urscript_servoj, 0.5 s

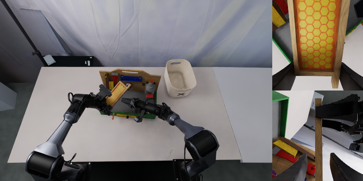R joints 28 102 -52 -57 -49 -75, 340 36 232, 39 90 -17, -29 30 91, 35. L joints -17 90 -69 -16 55 36, 331 143 203, 29 -30 -91, -72 -69 0, 67. Camera -7 -1 988, 48 -3 -88, -2 -100 2
servoj([0.4811, 1.7889, -0.9076, -0.9972, -0.8633, -1.3029]) # right
rq_move(164) # right
servoj([-0.2917, 1.5688, -1.2090, -0.2755, 0.9630, 0.6204]) # left
rq_move(84) # left

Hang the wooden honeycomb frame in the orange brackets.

servoj([0.5421, 1.8443, -0.9836, -0.9452, -0.8042, -1.3164]) # right
rq_move(179) # right
rq_move(95) # left
